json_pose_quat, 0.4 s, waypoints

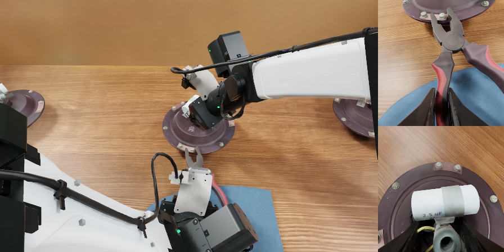R 442 -6 87, 43 43 -79, 74 -67 3, 39. L 245 15 39, 82 4 -58, -4 -99 -13, 15. Camera 1 -1 531, 67 3 -74, 3 -100 -1
{"right": {"position": [0.442, -0.006, 0.087], "rotation": [0.116, -0.864, -0.387, -0.301], "gripper": 0.039}, "left": {"position": [0.245, 0.015, 0.039], "rotation": [0.047, -0.886, 0.049, -0.458], "gripper": 0.015}}

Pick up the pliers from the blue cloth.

{"right": {"position": [0.439, -0.007, 0.088], "rotation": [0.117, -0.862, -0.391, -0.299], "gripper": 0.031}, "left": {"gripper": 0.036}}
